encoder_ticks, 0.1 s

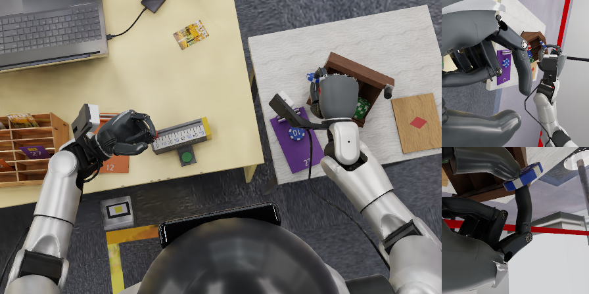R joints -11 -24 28 -82 59 -25 28, 448 -308 161, 68 -1 -74, 70 -29 65, 6, tips 49 120 92, 41 130 117, 16 103 60, 2 115 66, -20 114 63. L joints -29 11 -31 -62 26 -54 -15, 355 81 287, -64 -72 27, -74 67 3, 22, tips 57 -119 103, 45 -146 109, 21 -111 51, 1 -118 56, -19 -119 55. Camera 153 -28 1260, 16 -3 -99, -19 -98 0
1921,1770,2361,1119,2723,1759,2365,6,49,120,92,41,130,117,16,103,60,2,115,66,-20,114,63,1716,2172,1698,1342,2349,1438,1872,22,57,-119,103,45,-146,109,21,-111,51,1,-118,56,-19,-119,55

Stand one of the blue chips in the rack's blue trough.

1995,1780,2272,1126,2724,1770,2388,0,48,120,93,41,129,116,16,103,60,2,115,66,-20,114,63,1716,2173,1697,1342,2349,1438,1872,26,57,-120,103,45,-145,109,21,-111,51,1,-118,56,-19,-119,54
